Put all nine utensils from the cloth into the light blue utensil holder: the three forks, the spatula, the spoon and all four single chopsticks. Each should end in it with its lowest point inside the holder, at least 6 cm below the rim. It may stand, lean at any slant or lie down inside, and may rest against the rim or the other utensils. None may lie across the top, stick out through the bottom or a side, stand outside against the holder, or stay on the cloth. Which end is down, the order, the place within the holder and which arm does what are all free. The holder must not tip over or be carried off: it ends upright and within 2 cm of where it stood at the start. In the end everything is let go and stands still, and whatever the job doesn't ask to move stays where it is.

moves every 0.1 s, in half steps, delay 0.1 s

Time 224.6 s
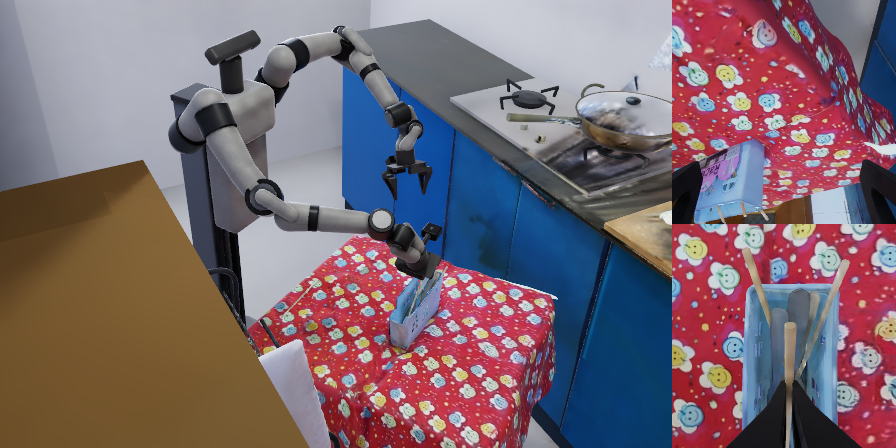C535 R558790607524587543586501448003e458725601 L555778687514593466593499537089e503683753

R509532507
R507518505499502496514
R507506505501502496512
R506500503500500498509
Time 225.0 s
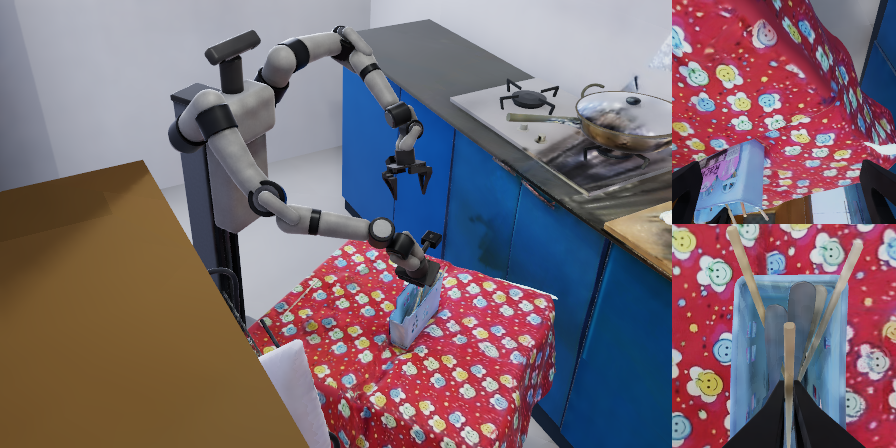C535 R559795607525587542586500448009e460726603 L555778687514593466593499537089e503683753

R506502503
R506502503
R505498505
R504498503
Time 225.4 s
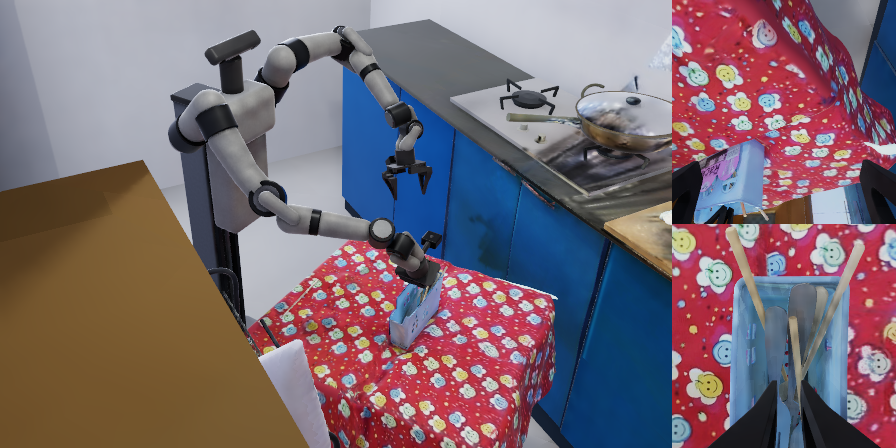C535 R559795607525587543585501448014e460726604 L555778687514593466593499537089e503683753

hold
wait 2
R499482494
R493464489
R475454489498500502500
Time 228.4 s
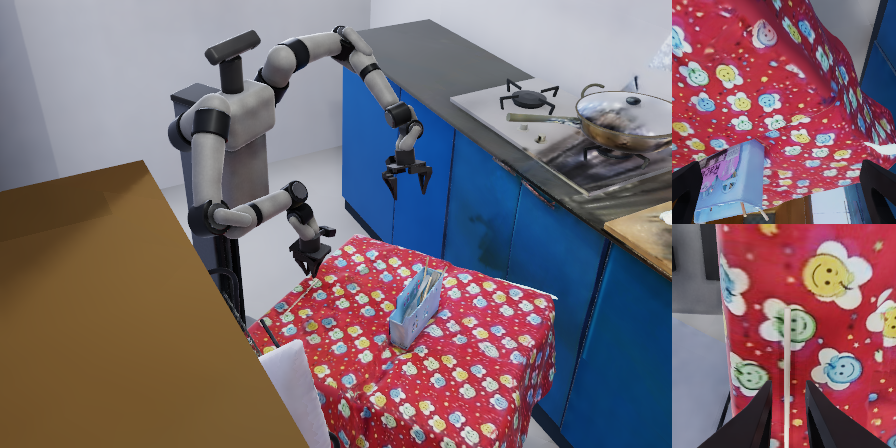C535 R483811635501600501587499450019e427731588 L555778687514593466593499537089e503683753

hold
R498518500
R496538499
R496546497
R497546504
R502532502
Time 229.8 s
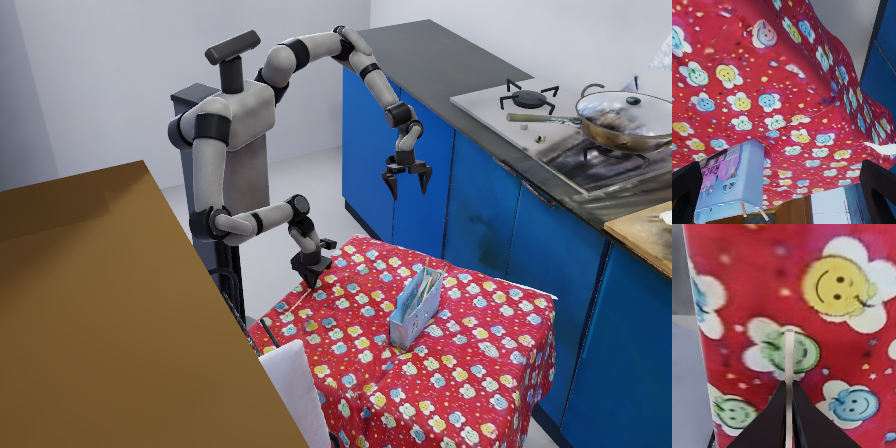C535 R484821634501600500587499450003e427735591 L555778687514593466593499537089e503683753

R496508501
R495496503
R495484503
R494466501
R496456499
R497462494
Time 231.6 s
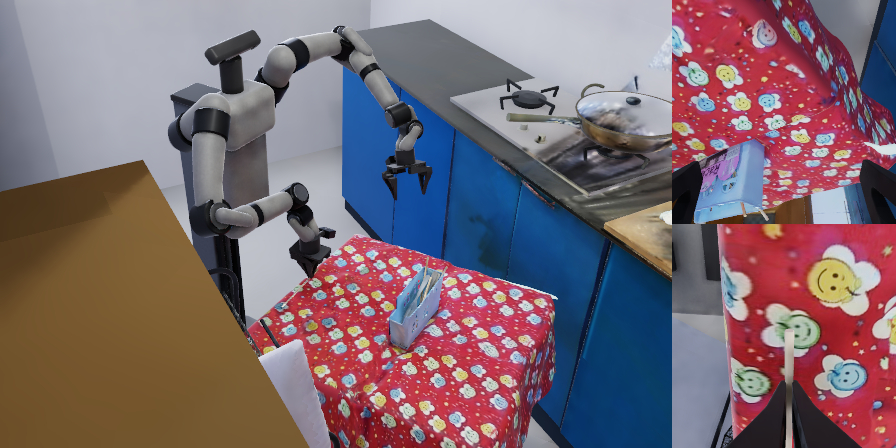C535 R483812635500600501587500451003e428730588 L555778687514593466593499537089e503683753

R544440502513500492498
R551424509517498490498
R560410506520498489498
R566402507524498489498
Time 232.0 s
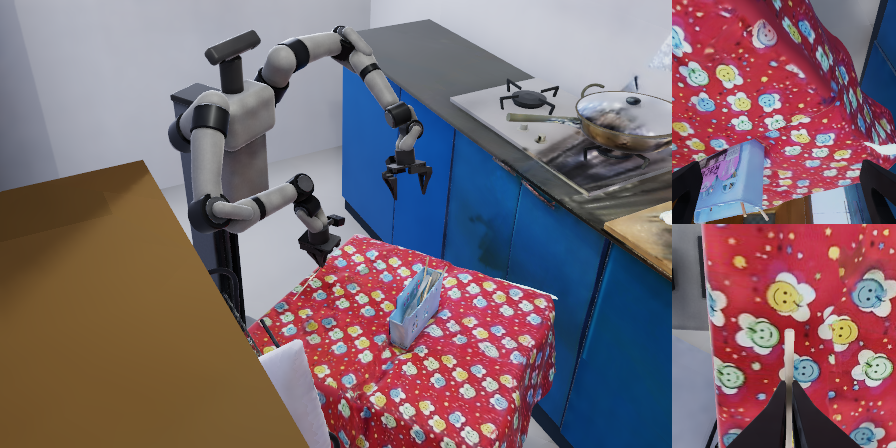C535 R493800635507599510587499451003e428725586 L555778687514593466593499537089e503683753

R573398500524498487498
R573402498524498487498
R578414488526498487498
R585422481528498486498e507482493
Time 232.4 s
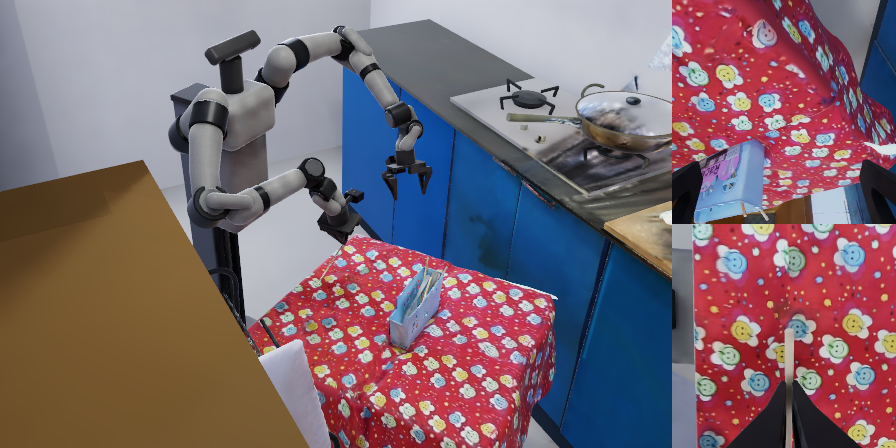C535 R509779635517595527587498451003e428719583 L555778687514593466593499537089e503683753

R590444462528500488498e510492497
R595454454528500488498
R600462451528500486498
R598466461532498486498
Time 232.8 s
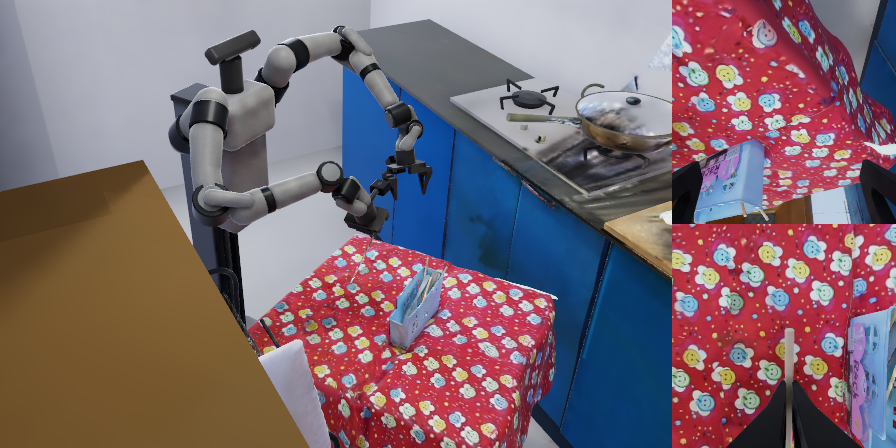C535 R529766624528586542586496450003e431717583 L555778687514593466593499537089e503683753

R597472457532500488498
R597472455530500486498
R585476465526500487498
R572486471523500491498
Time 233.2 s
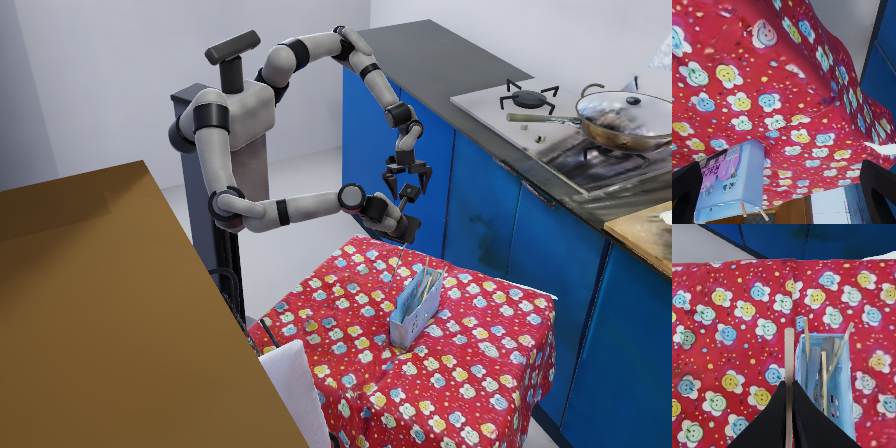C535 R549760611538573557585498447003e440722587 L555778687514593466593499537089e503683753

R550512487517498492498
R535536497511498495498
R517564510506496499498
R504588513
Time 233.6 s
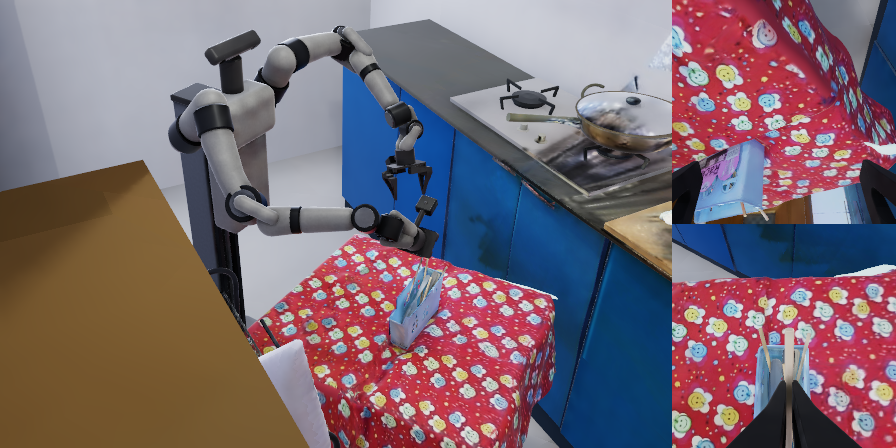C535 R559765606541566563585498447003e449724593 L555778687514593466593499537089e503683753

R498596512
R499594510
R505572509
R507556511
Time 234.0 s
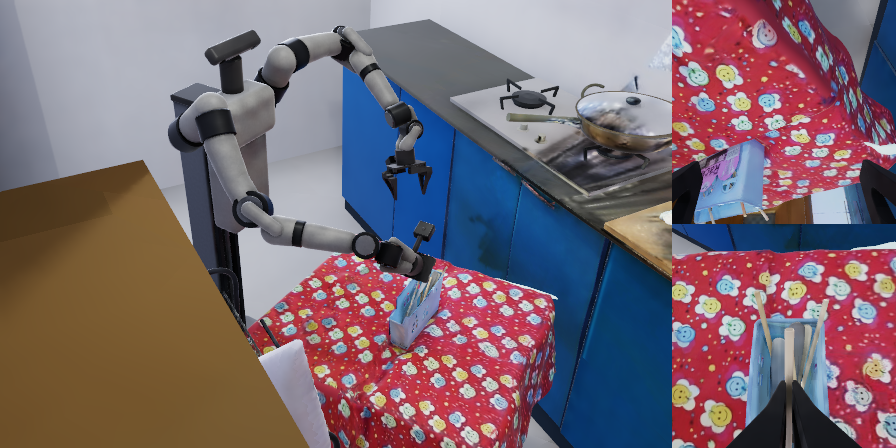C535 R558786606539566564585500448003e452730598 L555778687514593466593499537089e503683753

R509538511
R509528511
R507514511503500496514
R505502509502500498512
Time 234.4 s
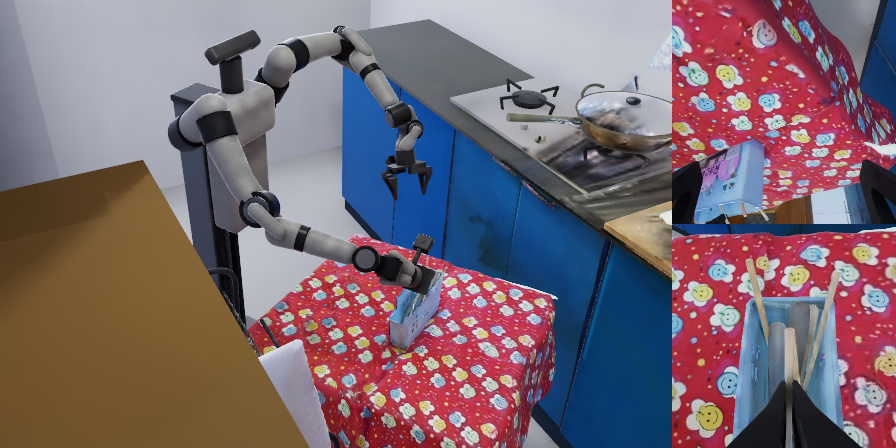C535 R558792607539565565585500448004e455732601 L555778687514593466593499537089e503683753

R505496507502500498509
R505496505
R505496507
R503496506
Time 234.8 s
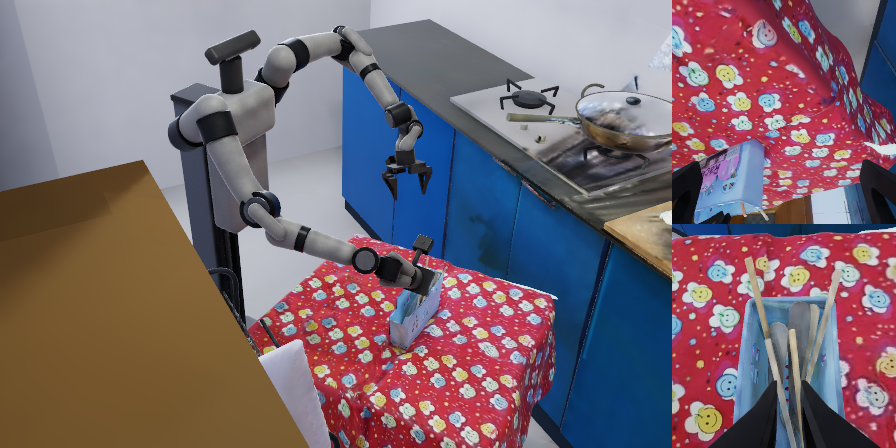C535 R558792607540565565585500448014e455732601 L555778687514593466593499537089e503683753

R503496505
hold
R501498504
hold
hold
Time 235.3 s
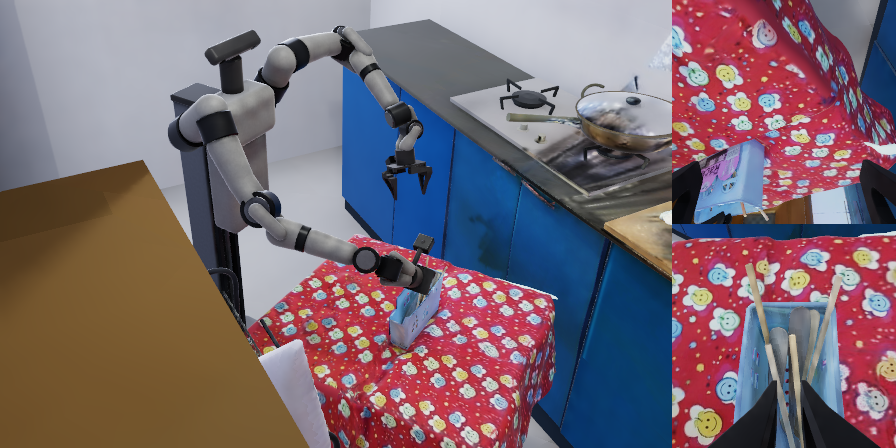C535 R559792608540564565585500448014e454732601 L555778687514593466593499537089e503683753

hold
R494486487
R487470478
R472448454494500503540
R458436438489500509540
R461424432485500508540
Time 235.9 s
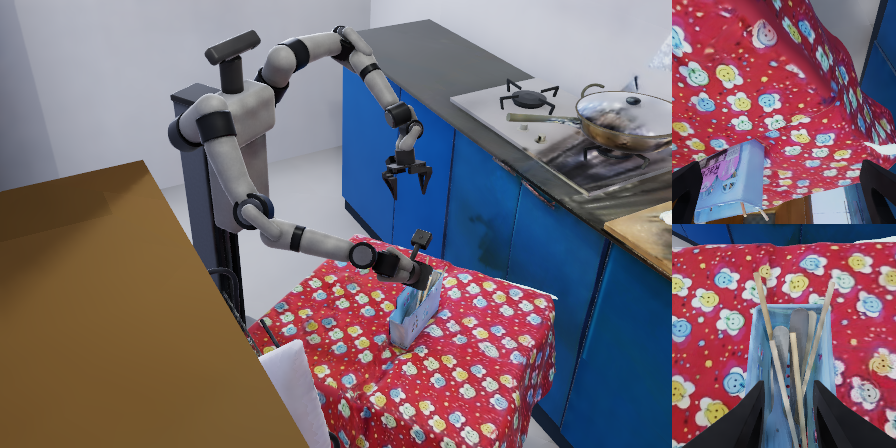C535 R556785604540565565585500448038e451731597 L555778687514593466593499537089e503683753

R462426436483500510523
R470450456486500510511
R476464467491500507500
R484484486495498505500
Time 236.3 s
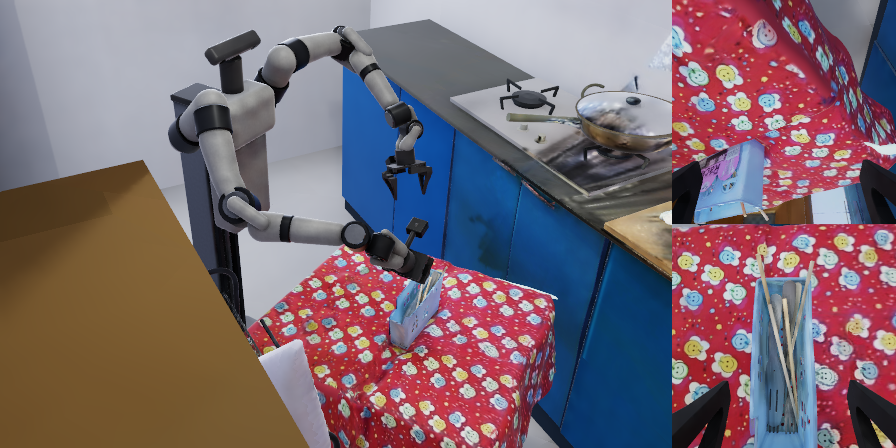C535 R551771593537573557585498447069e445723590 L555778687514593466593499537089e503683753

R491496495
R494504499
hold
R496502499
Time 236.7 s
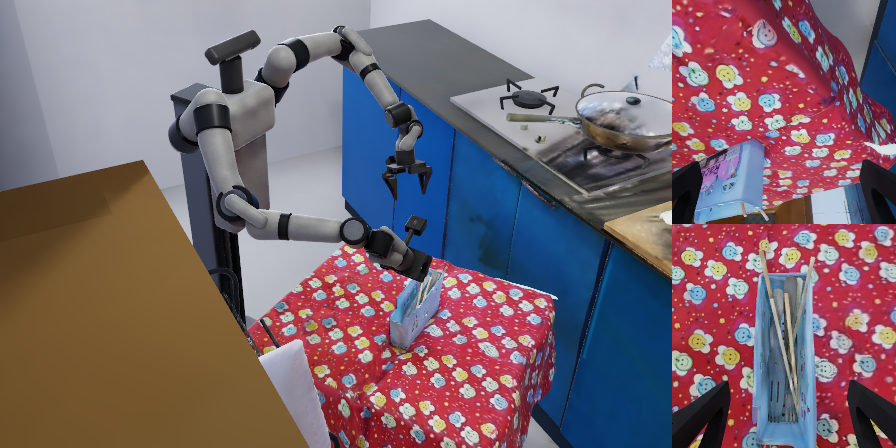C535 R550770592536574557585499448070e444722589 L555778687514593466593499537089e503683753

R496502499
hold
hold
hold
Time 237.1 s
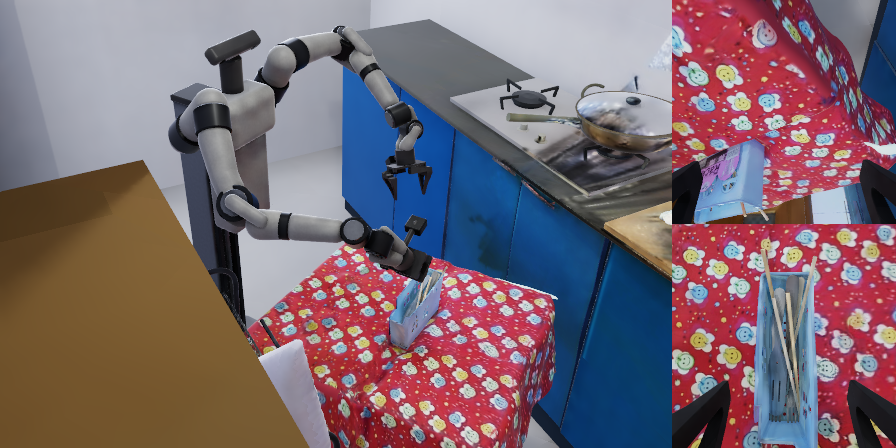C535 R549770592536574557585499448070e444722589 L555778687514593466593499537089e503683753

hold
hold
hold
hold
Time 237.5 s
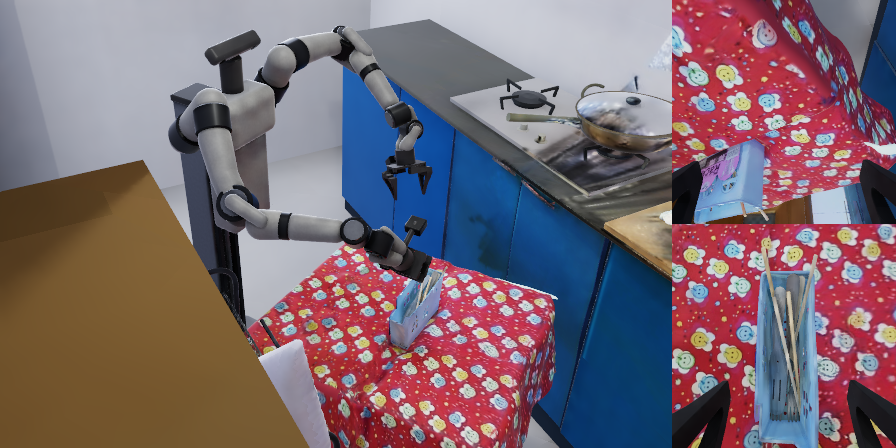C535 R549770592535574557585499448070e444722589 L555778687514593466593499537089e503683753

hold
hold
hold
hold
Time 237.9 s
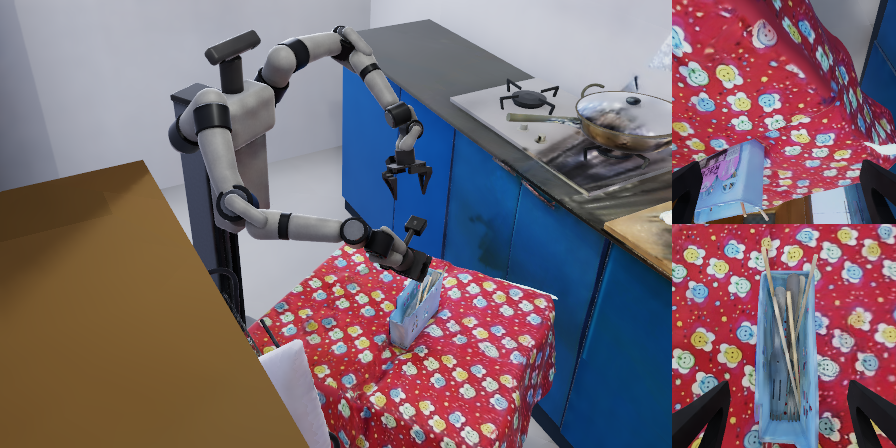C535 R549770592535574557585499448070e444722589 L555778687514593466593499537089e503683753

hold
hold
hold
hold
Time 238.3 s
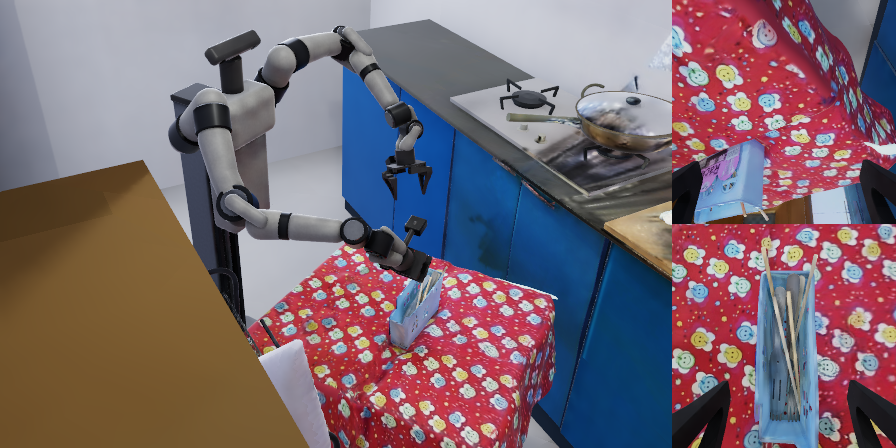C535 R549770592535574557585499448070e444722589 L555778687514593466593499537089e503683753

done
